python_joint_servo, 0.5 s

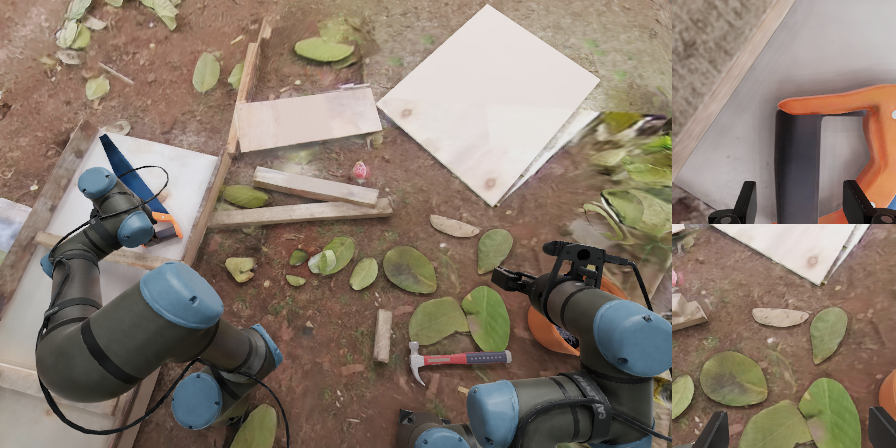R joints -73 -54 -110 -79 84 15, 373 -339 426, 49 2 -87, 0 -100 -2, 88. L joints -37 -99 -116 -55 91 -71, 396 598 106, -1 5 -100, 83 56 2, 59. Camera 124 -15 1135, 37 8 -93, 20 -98 0
right.servo_j([-1.281, -0.949, -1.916, -1.372, 1.467, 0.257])
right.gripper.move(0.088)
left.servo_j([-0.639, -1.723, -2.021, -0.961, 1.593, -1.244])
left.gripper.move(0.059)

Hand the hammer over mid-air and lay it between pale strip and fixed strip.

right.servo_j([-1.325, -0.991, -1.979, -1.339, 1.511, 0.162])
left.servo_j([-0.639, -1.719, -2.014, -0.969, 1.593, -1.244])
